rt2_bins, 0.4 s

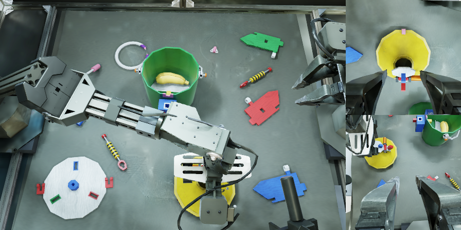R -67 -219 309, 0 64 -77, 100 0 1, 24. L -172 -64 109, 0 1 -100, -2 100 1, 62. Camera -374 3 836, 44 2 -90, 3 -100 -1

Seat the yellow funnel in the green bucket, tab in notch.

0 128 128 128 128 128 128 157 128 128 115 128 128 128 0
